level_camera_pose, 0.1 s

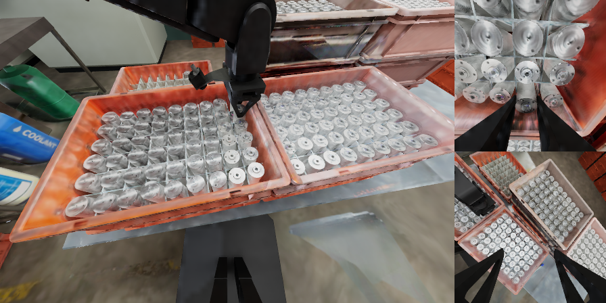R 277 -83 314, -33 83 45, 55 -22 81, 83. L 31 233 262, -1 100 0, -20 0 98, 34. Base. Camera 444, 0 87 50, 100 0 0
R569479329467583545555478581083 L508558316499600500480500598034 B500500500

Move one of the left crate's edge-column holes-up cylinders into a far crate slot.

R569479329467583545555478581084 L508558316499600501480499598018
